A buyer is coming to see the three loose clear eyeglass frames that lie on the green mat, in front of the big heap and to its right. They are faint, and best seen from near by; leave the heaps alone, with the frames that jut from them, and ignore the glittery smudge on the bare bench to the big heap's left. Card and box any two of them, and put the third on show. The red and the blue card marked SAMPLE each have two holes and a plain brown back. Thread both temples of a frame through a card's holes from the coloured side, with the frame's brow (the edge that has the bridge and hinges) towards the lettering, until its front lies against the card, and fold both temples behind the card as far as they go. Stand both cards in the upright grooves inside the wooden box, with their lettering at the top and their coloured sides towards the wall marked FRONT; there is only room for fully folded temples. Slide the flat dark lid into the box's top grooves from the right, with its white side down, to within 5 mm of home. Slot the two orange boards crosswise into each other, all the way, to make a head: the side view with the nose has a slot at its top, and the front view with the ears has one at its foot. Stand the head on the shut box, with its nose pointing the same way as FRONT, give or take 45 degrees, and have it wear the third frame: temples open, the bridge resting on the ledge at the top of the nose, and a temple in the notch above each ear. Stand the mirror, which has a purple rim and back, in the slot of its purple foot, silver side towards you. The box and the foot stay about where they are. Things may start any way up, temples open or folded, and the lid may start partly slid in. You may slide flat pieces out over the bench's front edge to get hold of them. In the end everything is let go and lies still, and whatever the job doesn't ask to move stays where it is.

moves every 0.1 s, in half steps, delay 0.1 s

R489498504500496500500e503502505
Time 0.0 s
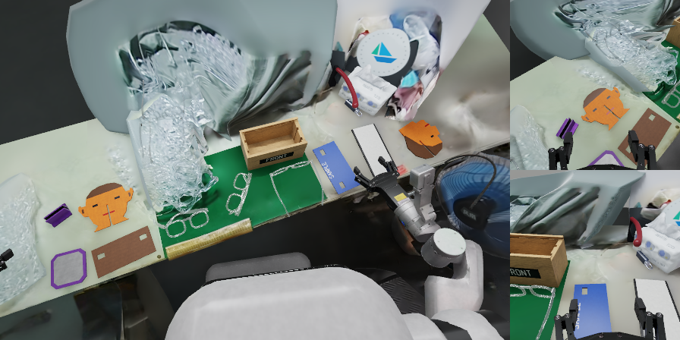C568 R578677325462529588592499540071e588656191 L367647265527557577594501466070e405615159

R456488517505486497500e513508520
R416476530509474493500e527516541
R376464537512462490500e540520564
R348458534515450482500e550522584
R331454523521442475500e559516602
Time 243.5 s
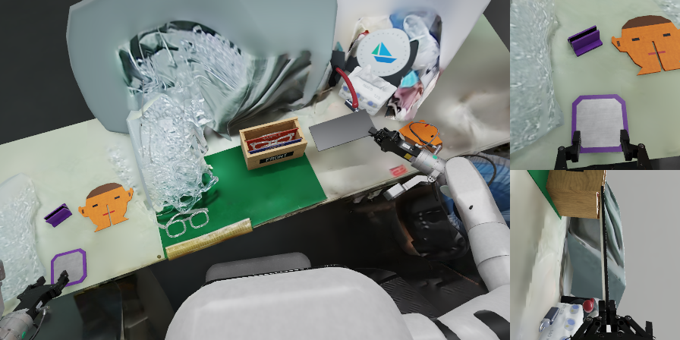C568 R584679357423509564486401497004e622643242 L369694251483577561596500527050e397572180

R476496547502508502497
R477498504502512502497
R477506478500520502497
R467516468497510504497
R470518474e504502478
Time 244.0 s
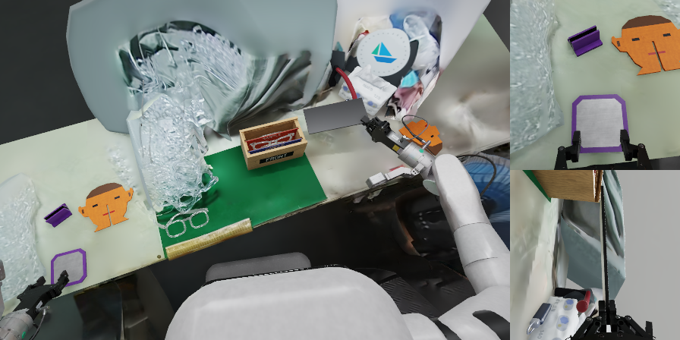C568 R577680360431507572487401498004e620646241 L369694251483577561596500527050e397572180

R485514491e502498498
R493516495
R502512490
R505504485
R499502492500496502497
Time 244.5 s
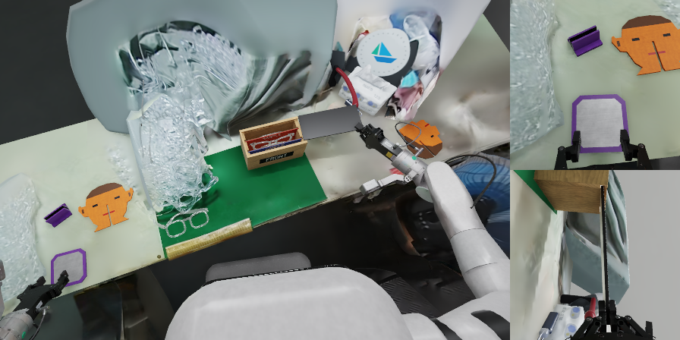C568 R576682358431507572488401498004e620647240 L369694251483577561596500527050e397572180

R495502505500492502497
R493500517500490500497
R491500519500490500497
R491498517500490500497
R489500516500490500497
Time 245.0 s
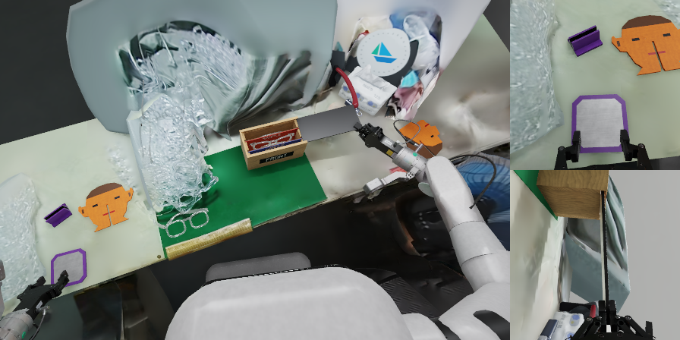C568 R574682360425507566488401497004e619646244 L369694251483577561596500527050e397572180

R492500513500494500497
R491500507
R490500500
R488500498
R489500496
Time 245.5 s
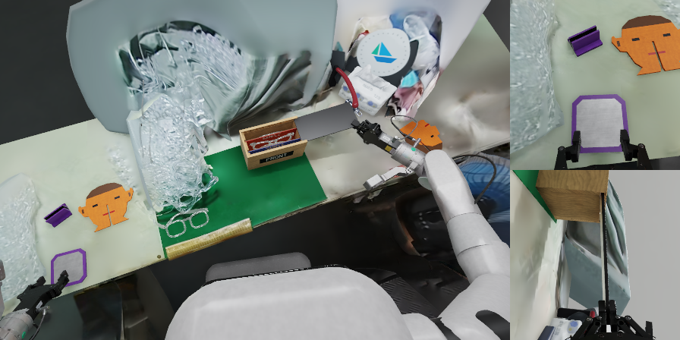C568 R573682361423507564488401497004e618646247 L369694251483577561596500527050e397572180

R492500497
R496500497
hold
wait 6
R498506500499500504497
R496514499498498510497
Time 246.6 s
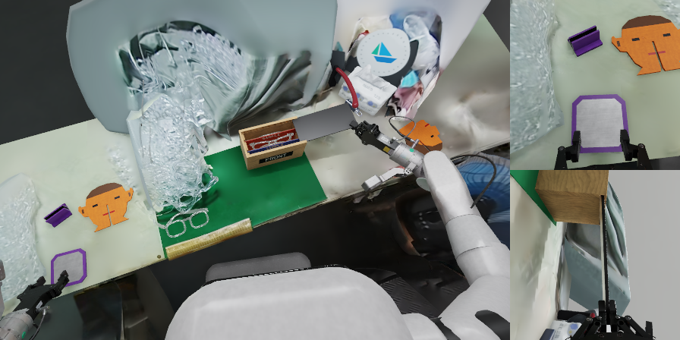C568 R572682361423506564489401497004e617647247 L369694251483577561596500527050e397572180

R494518501498498512497
R493516503496500511497
R494516501496500510497
R494516501496500510497
R486512498499500506497
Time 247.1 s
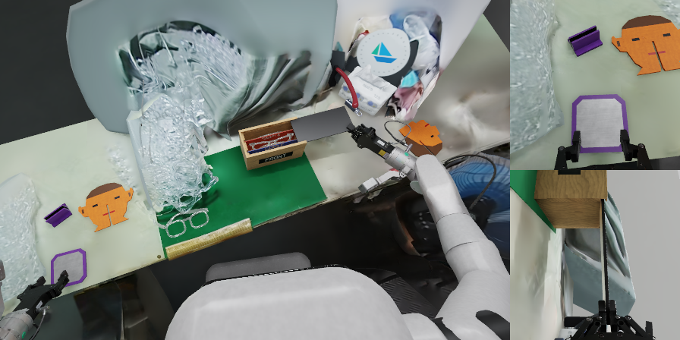C568 R570686360422500563500400500004e614650249 L369694251483577561596500527050e397572180

R478506496
R471502491
R469502491e506500487
R473502489e506498489
R479502490
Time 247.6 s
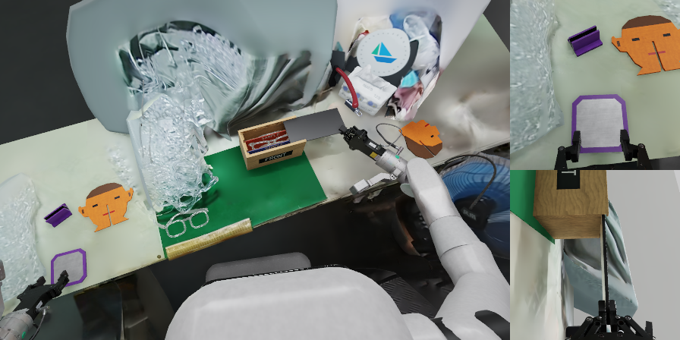C568 R563687359422499563501400499004e613651248 L369694251483577561596500527050e397572180

R485502493
R487502496
R487502496
R487502496
R487502494
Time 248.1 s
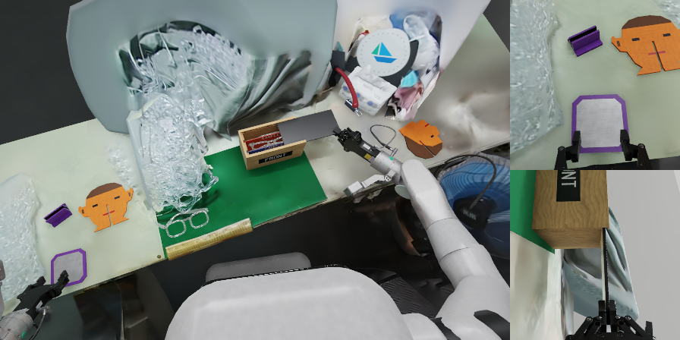C568 R560687358422499563500400499004e613652246 L369694251483577561596500527050e397572180

R492502497
R498504498
hold
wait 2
R477502494
R454502486
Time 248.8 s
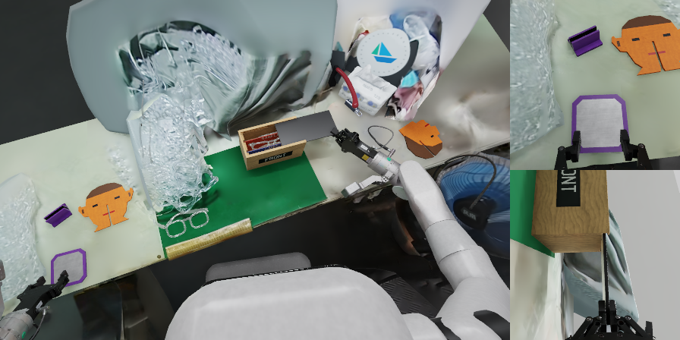C568 R558687357423499563500400499004e613652245 L369694251483577561596500527050e397572180

R444502482
R454502484
R464502488
R477502492
R481502493
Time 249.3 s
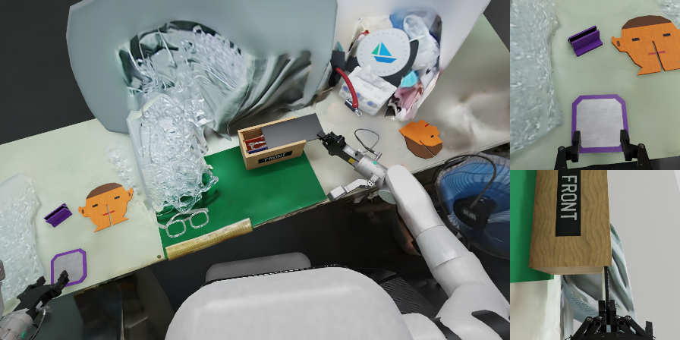C568 R547687354422499563500400499004e611654242 L369694251483577561596500527050e397572180

R481502493
R481502493
R483502493
R485502495
R485502495
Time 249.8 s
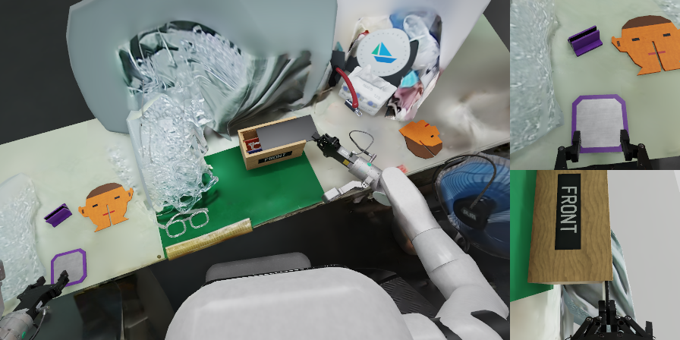C568 R543687353422499563500400499004e610655241 L369694251483577561596500527050e397572180

R485502495
R489502496
R494502497
hold
hold
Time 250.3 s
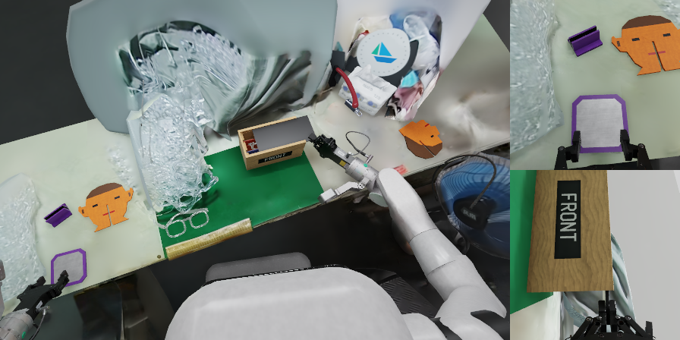C568 R541687353422499563500400499004e610656241 L369694251483577561596500527050e397572180

hold
R498502498498500500514
R500502498498500500510
R500502500500500500508
hold
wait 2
